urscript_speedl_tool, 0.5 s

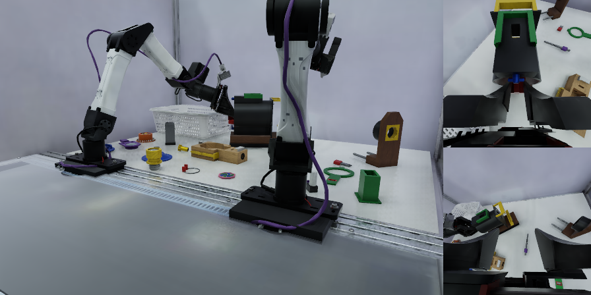R 265 -10 992, 38 22 90, 86 26 -43, 86. L 45 154 1219, 95 32 -6, -6 1 -100, 28. Camera 284, 0 23 97, 100 0 0

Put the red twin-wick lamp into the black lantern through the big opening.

speedl(in_tool([0.000, 0.000, 0.000, 0.00, 0.00, 0.00]), a=5) # right
rq_move(0) # right
speedl(in_tool([-0.001, 0.003, 0.001, 0.00, 0.34, 0.00]), a=5) # left
rq_move(172) # left
